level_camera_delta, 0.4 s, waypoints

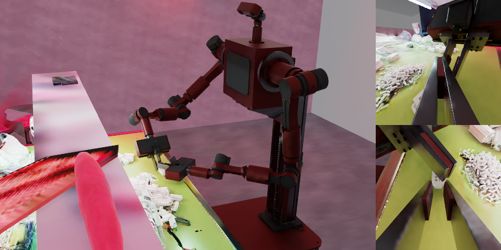R -139 860 1769, 30 76 -57, -89 0 -46, 16. L -130 839 1747, -89 5 45, 45 0 89, 0. Camera 878, 0 34 94, 100 0 0

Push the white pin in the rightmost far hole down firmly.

R500500500500500500486 L500503500500500500500
